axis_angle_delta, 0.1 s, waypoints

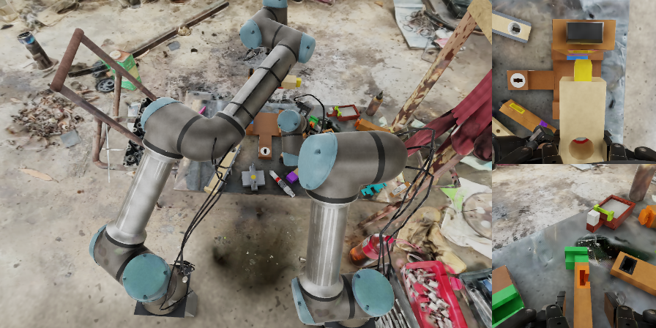R 678 -196 76, 55 -39 -74, -58 -82 0, 46. L 747 -49 272, -1 -16 -99, 100 0 -1, 45. Camera -135 47 1015, 54 1 -84, 6 -100 2

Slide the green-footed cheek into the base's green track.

right position: 0.0 0.0 0.1; rotation: -0.45 0.48 0.75 0.5; gripper: 4.6
left position: 0.0 0.7 0.2; rotation: -0.43 -0.90 0.12 0.3; gripper: 0.5
